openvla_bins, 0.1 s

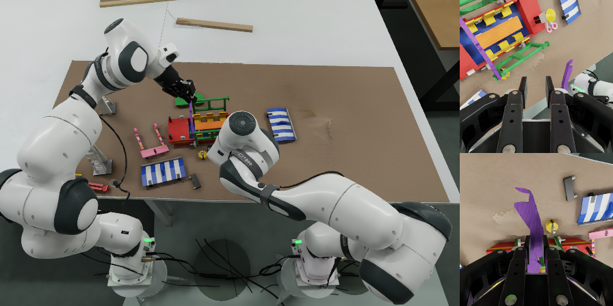R -26 2 1023, -17 22 96, -98 6 -19, 19. L -141 -195 1000, 51 44 75, 81 5 -58, 26. Camera 1126, 2 -46 -89

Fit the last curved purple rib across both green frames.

132 125 121 131 127 130 0 134 128 128 129 134 129 87
